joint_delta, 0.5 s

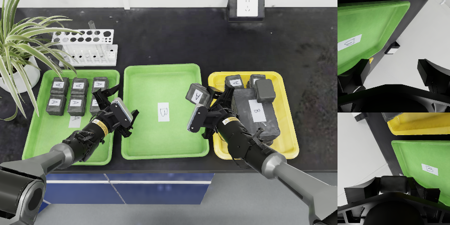R joints 32 92 -49 44 -14 -98, 401 -92 188, 84 31 -45, -54 33 -77, 53. L joints -14 100 -39 20 -36 35, 423 151 141, 84 -41 -36, 53 50 68, 84. Camera -25 6 896, 48 1 -88, 2 -100 -1

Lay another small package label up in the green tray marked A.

R560497514379419421459 L482492483663392529501
